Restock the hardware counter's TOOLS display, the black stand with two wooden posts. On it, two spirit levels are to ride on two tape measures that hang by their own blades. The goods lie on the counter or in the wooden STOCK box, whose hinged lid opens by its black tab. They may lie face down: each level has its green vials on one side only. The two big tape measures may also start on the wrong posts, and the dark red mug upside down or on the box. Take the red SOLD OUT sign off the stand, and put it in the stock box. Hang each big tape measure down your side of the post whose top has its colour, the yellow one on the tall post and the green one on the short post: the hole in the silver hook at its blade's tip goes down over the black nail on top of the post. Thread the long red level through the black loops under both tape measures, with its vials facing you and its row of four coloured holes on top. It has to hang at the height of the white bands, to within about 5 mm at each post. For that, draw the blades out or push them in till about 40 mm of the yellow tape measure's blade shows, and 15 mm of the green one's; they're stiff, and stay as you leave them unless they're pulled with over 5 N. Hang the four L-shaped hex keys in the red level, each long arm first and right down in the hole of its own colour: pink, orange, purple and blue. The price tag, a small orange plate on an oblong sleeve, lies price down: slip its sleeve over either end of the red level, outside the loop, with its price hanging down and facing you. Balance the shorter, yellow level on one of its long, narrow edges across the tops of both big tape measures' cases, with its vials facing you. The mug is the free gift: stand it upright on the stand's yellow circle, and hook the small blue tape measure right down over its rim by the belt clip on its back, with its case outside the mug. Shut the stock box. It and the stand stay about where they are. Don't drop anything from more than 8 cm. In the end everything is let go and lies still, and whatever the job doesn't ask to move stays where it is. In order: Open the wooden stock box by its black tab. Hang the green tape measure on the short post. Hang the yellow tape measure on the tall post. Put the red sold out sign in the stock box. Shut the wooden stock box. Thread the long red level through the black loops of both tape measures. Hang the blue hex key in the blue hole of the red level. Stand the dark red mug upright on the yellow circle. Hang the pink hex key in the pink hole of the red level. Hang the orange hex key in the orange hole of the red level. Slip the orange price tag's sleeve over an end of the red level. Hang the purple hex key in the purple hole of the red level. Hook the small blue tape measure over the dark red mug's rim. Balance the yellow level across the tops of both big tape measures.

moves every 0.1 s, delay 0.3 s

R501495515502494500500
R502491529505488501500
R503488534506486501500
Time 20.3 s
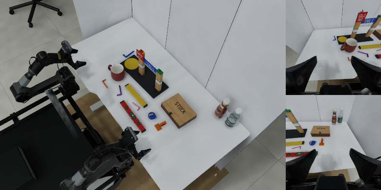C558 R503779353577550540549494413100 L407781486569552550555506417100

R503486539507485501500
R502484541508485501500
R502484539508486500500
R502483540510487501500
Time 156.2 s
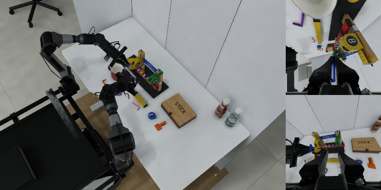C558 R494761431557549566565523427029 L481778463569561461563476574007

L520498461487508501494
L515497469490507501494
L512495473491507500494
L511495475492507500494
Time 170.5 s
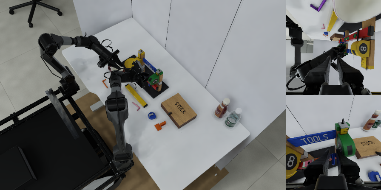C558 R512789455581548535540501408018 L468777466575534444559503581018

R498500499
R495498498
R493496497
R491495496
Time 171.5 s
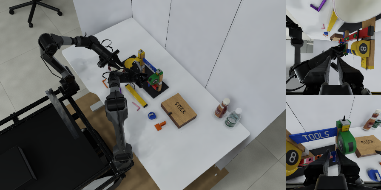C558 R509789455580548535540500408018 L468777466575534444559503581018

R494493493
R497494494
R498495495
R498495495
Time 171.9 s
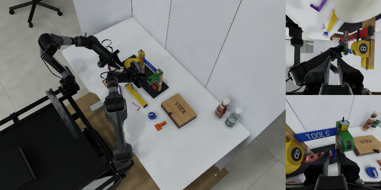C558 R507788454580548535540500409018 L468777466575534444559503581018

R499495495
R499496496
R499498497
hold
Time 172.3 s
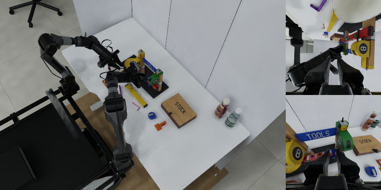C558 R507787453581548535540500408018 L468777466575534444559503581018

hold
hold
hold
R494501497502503507500 L498506508505500505500
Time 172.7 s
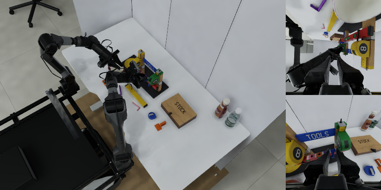C558 R506787453581548535539500408018 L468777466575534444559503581018

R489503494504505514500 L496513517511500509500
R484503492505506520500 L494519523515500513505
R482502493506507522500 L493523526516499515500
R481502494506506522500 L493524527517499516500
R481503495507506522500 L493525528517499516500
R481503495507506523500 L493526529516498516500
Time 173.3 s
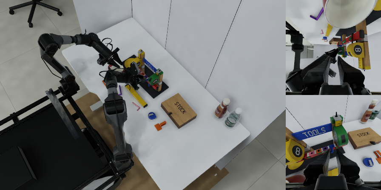C558 R502789449574560531531509406018 L467781471571548449560496580023

R481503496507506523500 L493526530516498516500
R482502497508506523500 L494526530517498516506
R482502497508506523500 L494526530517499516506
R482502497508507523500 L494525529517499516505
